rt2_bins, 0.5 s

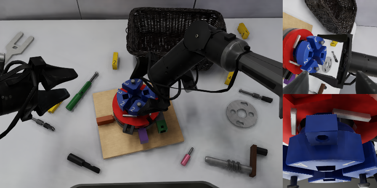R 313 6 129, -12 59 -80, -98 -19 0, 93. L 267 149 256, 53 -69 -50, 28 -41 87, 46. Camera -9 9 698, 50 -1 -87, -1 -100 1

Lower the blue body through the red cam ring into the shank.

0 128 129 118 128 128 128 120 128 128 128 128 128 128 135
